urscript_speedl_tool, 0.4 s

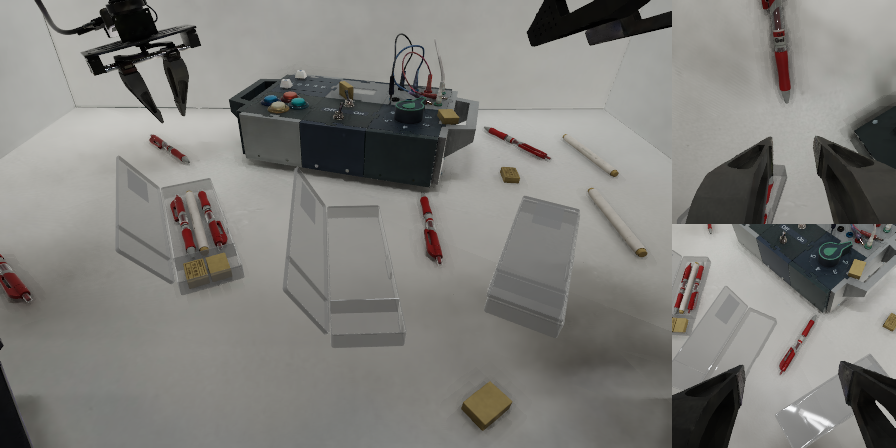R 174 57 316, -41 69 59, 86 9 49, 68. L -253 213 589, 15 99 0, 81 -12 58, 27. Camera 312, 0 59 81, 100 0 0

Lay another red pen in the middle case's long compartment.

speedl(in_tool([0.000, 0.000, 0.000, 0.00, 0.00, 0.00]), a=5) # right
rq_move(0) # right
speedl(in_tool([0.111, -0.005, 0.027, 0.15, 0.10, -0.21]), a=5) # left
rq_move(152) # left
